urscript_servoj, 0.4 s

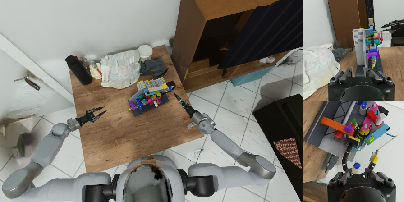R joints -64 19 -8 110 -56 -8 19, 517 -213 194, 83 55 -6, -18 36 92, 33. L joints 67 -3 6 -91 -66 -30 42, 461 289 173, 51 -82 -25, -86 -49 -13, 30. Camera 78 -21 1264, 36 -2 -93, -8 -100 -1
servoj([-1.1111, 0.3273, -0.1453, 1.9174, -0.9739, -0.1346, 0.3349]) # right
rq_move(173) # right
servoj([1.1693, -0.0466, 0.1026, -1.5924, -1.1475, -0.5193, 0.7396]) # left
rq_move(181) # left

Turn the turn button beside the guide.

servoj([-1.0748, 0.3519, -0.1462, 1.8939, -0.9877, -0.1061, 0.3049]) # right
rq_move(169) # right
rq_move(182) # left
